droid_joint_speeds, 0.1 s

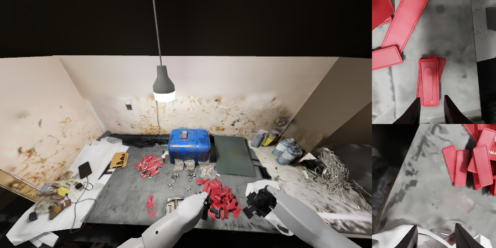R joints 11 -52 19 109 47 -1 78, 366 -344 161, 0 0 -100, 90 44 0, 36. L joints 16 18 -60 -87 -58 38 78, 371 -47 60, -3 -3 -100, -96 28 2, 23. Torso joints -59. Base. Camera 153 61 940, 81 0 -58, 0 -100 0

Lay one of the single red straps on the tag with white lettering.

[0.00, 0.00, 0.00, 0.00, 0.00, 0.00, 0.00, 0.60, -0.16, 0.29, 0.38, -0.71, 0.38, -0.11, 0.00, 0.73, 0.000, 0.000, 0.000, 0.00]
